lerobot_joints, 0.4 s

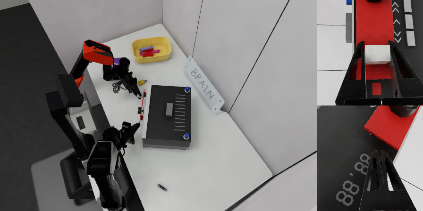R joints 62 101 -9 -68 -34 -97, 237 -82 115, 82 44 -37, 12 49 86, 0. L joints -15 124 -28 -83 -64 96, 320 86 105, 11 -99 -9, -12 8 -99, 24. Camera 107 -571 1157, 23 45 -86, 90 -45 0
{"right_j1.pos": 62.4, "right_j2.pos": 100.7, "right_j3.pos": -9.3, "right_j4.pos": -67.9, "right_j5.pos": -33.6, "right_j6.pos": -97.1, "right_grip.pos": 0, "left_j1.pos": -15.0, "left_j2.pos": 123.7, "left_j3.pos": -28.1, "left_j4.pos": -82.6, "left_j5.pos": -63.7, "left_j6.pos": 95.8, "left_grip.pos": 23}

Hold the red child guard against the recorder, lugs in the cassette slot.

{"right_j1.pos": 61.8, "right_j2.pos": 101.3, "right_j3.pos": -9.3, "right_j4.pos": -67.0, "right_j5.pos": -32.5, "right_j6.pos": -99.0, "right_grip.pos": 0, "left_j1.pos": -14.6, "left_j2.pos": 124.4, "left_j3.pos": -28.0, "left_j4.pos": -84.7, "left_j5.pos": -64.2, "left_j6.pos": 94.7, "left_grip.pos": 13}
